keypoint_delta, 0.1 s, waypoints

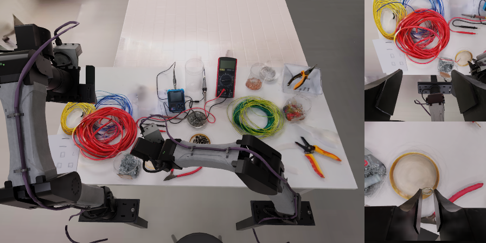R -101 811 287, -24 84 49, 88 -3 48, 20. L -319 530 376, 0 87 49, 100 2 -4, 87. Camera 843, -2 87 49, 100 2 0

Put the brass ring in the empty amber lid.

R491497500509490520473492500 L500500500
